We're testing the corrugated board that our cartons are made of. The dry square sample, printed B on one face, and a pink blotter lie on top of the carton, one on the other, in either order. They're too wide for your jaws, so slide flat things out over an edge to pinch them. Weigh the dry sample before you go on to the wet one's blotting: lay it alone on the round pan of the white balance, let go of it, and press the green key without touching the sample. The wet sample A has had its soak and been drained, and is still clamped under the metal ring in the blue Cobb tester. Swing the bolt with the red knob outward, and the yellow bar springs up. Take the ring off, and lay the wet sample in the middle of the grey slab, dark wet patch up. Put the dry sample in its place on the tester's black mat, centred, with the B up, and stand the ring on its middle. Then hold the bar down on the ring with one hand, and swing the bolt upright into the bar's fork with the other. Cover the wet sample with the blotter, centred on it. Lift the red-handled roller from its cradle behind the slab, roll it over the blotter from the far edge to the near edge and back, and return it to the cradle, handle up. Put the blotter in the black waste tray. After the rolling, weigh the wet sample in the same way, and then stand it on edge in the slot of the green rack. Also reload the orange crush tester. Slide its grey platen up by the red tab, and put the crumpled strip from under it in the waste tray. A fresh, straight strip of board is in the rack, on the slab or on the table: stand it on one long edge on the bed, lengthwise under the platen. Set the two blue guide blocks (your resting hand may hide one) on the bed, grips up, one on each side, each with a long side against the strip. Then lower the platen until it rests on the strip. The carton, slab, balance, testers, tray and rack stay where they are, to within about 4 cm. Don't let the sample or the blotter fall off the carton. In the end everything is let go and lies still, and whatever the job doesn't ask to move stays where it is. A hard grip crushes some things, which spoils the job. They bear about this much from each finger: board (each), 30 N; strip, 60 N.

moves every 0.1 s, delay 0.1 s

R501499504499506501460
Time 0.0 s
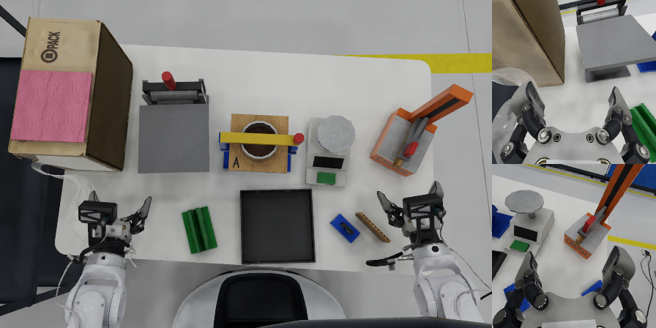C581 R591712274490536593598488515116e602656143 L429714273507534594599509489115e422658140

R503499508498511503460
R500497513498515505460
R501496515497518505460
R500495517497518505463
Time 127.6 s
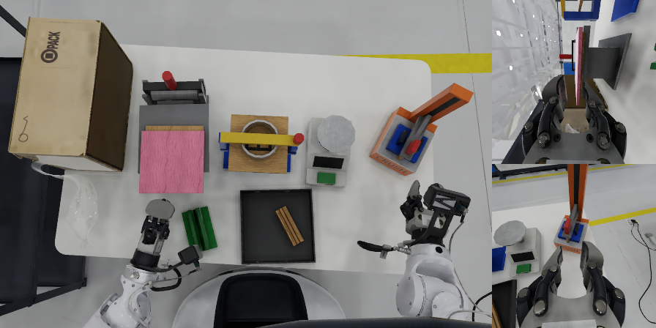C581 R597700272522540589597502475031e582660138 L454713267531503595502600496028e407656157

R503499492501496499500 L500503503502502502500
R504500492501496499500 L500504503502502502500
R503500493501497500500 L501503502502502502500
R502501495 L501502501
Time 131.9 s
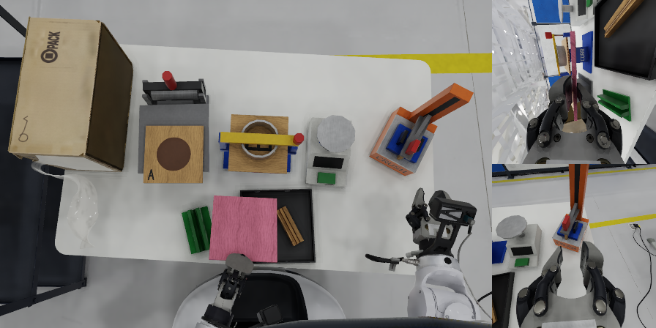C581 R599700268517539591598501481031e585656134 L500710236539530587494595470006e413656146

L519514501
L519515500
L523519502501500499500e521516517
L529522502502500498500e526518523
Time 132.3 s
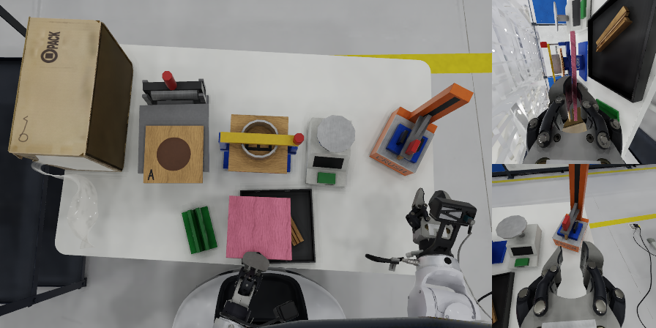C581 R599700268517539591598501481031e585656134 L509717237539528588496596471006e421662152

L526525502
L523527500501500499500
L513525501
L506524500e513508522
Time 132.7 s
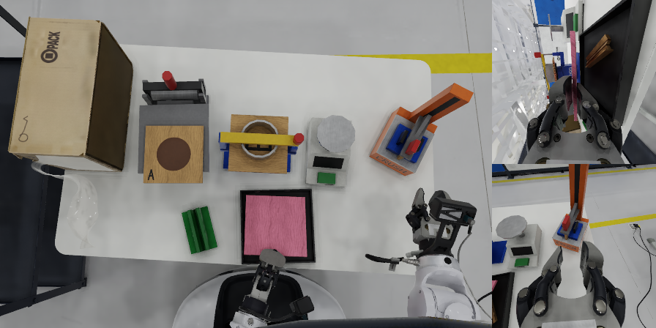C581 R599700268517539591598501481031e585656134 L518727238539526588498596473006e431668159

L501515501500500500514e504505520
L502504500501501500514
L501499499500500500510
hold
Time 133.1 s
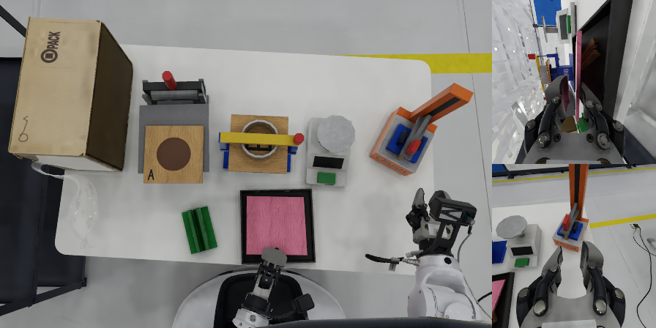C581 R599700268517539591598501481031e585656134 L519732238539526588498596473019e433670164

hold
hold
hold
L497497492500505500500
L494494485500510500500
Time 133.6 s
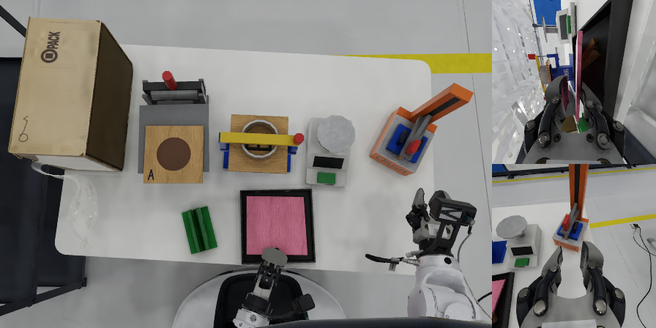C581 R599700268517539591598501481031e585656134 L519731237540526588497596473019e432669164

L492492484500510500500e469491514
L492489487500508500500e472491518
L491480494501505500500
L486476497
